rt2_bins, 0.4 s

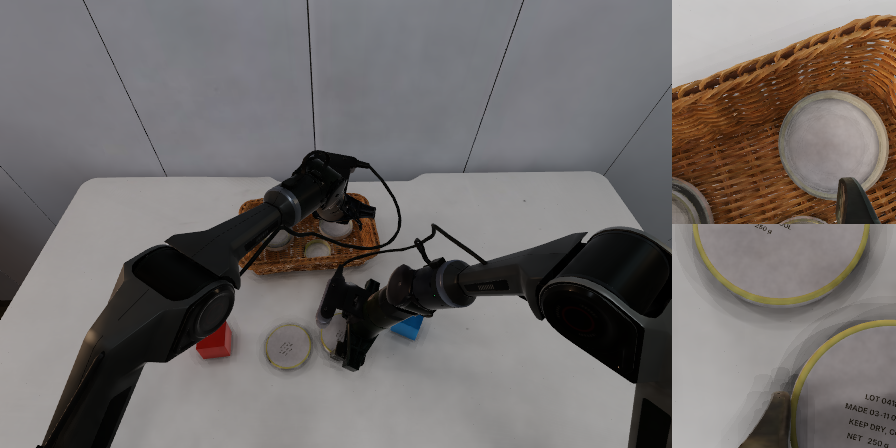R 293 -12 25, 14 42 -90, 94 -33 -1, 83. L 515 -9 112, 48 -13 -87, -26 -96 0, 21. Camera 5 16 688, 64 -3 -77, -5 -100 0

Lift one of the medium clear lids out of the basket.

0 128 128 125 128 128 128 70 128 125 123 129 128 126 203
